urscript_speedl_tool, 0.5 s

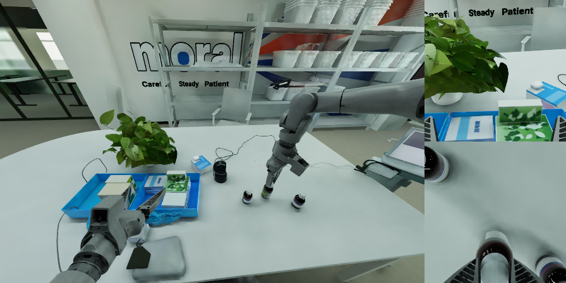R 297 527 422, 0 100 2, -81 1 -59, 30. L -243 426 304, -2 33 95, 100 3 1, 119. Base. Camera 657, 1 55 83, 100 -1 0

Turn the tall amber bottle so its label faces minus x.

speedl(in_tool([0.012, -0.033, 0.024, -0.02, 0.03, -1.21]), a=5) # right
rq_move(222) # right
speedl(in_tool([0.000, 0.000, 0.000, 0.00, 0.00, 0.00]), a=5) # left
rq_move(2) # left
set_base([0.000, 0.000, 0.000])
